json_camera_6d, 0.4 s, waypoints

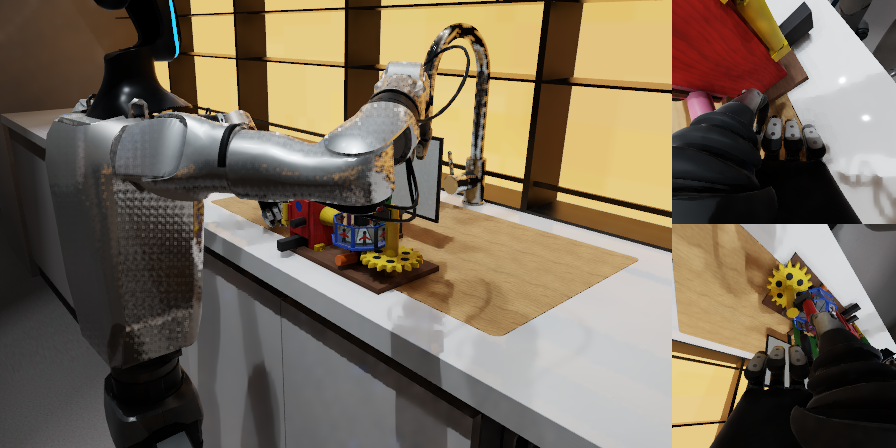R 71 -73 815, -26 87 42, -31 34 -89, 22, tips -5 -77 141, -4 -114 142, 3 -82 91, 19 -84 92, 32 -91 85. L -69 -3 1063, 61 60 -52, 9 59 80, 0, tips 1 95 132, 0 111 134, 6 89 85, 19 95 85, 32 100 78. Camera 378, 0 -94 -33
{"right": {"position": [0.071, -0.073, 0.815], "rotation": [0.914, 0.362, -0.185, -0.313, 0.337, -0.888], "gripper": 0.022, "thumb": [-0.005, -0.077, 0.141], "index": [-0.004, -0.114, 0.142], "middle": [0.003, -0.082, 0.091], "ring": [0.019, -0.084, 0.092], "little": [0.032, -0.091, 0.085]}, "left": {"position": [-0.069, -0.003, 1.063], "rotation": [-0.784, 0.540, -0.308, 0.094, 0.593, 0.799], "gripper": 0.000, "thumb": [0.001, 0.095, 0.132], "index": [0.000, 0.111, 0.134], "middle": [0.006, 0.089, 0.085], "ring": [0.019, 0.095, 0.085], "little": [0.032, 0.100, 0.078]}}

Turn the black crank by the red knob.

{"right": {"position": [0.072, -0.079, 0.816], "rotation": [0.915, 0.364, -0.177, -0.311, 0.354, -0.882], "gripper": 0.027, "thumb": [-0.005, -0.078, 0.141], "index": [-0.004, -0.114, 0.142], "middle": [0.003, -0.082, 0.091], "ring": [0.019, -0.084, 0.092], "little": [0.032, -0.091, 0.085]}, "left": {"position": [-0.069, -0.003, 1.063], "rotation": [-0.785, 0.541, -0.302, 0.092, 0.584, 0.807], "gripper": 0.000, "thumb": [0.001, 0.095, 0.132], "index": [0.000, 0.110, 0.134], "middle": [0.006, 0.089, 0.085], "ring": [0.019, 0.095, 0.084], "little": [0.032, 0.100, 0.078]}}
